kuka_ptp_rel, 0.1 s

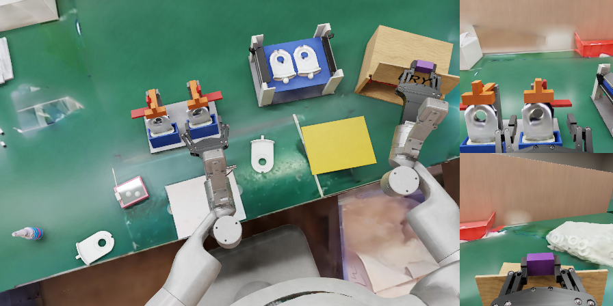R joints -29 34 0 -105 22 -16 -45, 400 -489 206, 82 -56 9, -57 -81 11, 34. L joints -7 13 59 -88 -18 -6 50, 463 0 121, 99 -10 -11, -11 -99 0, 70. Camera 173 37 1036, 22 -8 -97, -33 -94 0

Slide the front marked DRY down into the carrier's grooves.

R: PTP_REL {A1 0.53, A2 -0.04, A3 -0.20, A4 0.23, A5 -0.02, A6 0.19, A7 0.02}
R: GRIP(0.0)
L: GRIP(70.6)
